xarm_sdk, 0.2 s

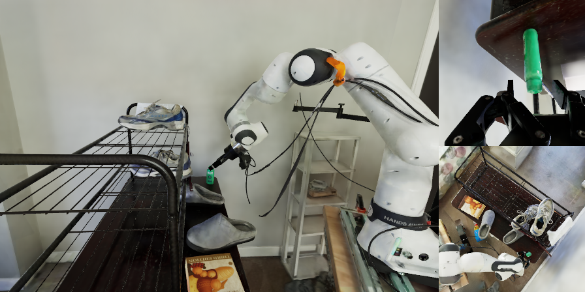R 678 -297 99, 72 1 -69, -2 100 0, 57. Camera 288 682 510, 33 -90 -27, -93 -36 5
arm.set_servo_cartesian([677.6, -296.9, 99.4, 179.9, 46.0, -179.0])
arm.set_gripper_position(549)

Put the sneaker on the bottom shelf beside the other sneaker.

arm.set_servo_cartesian([648.6, -291.1, 155.5, 180.0, 46.5, -175.9])
arm.set_gripper_position(850)
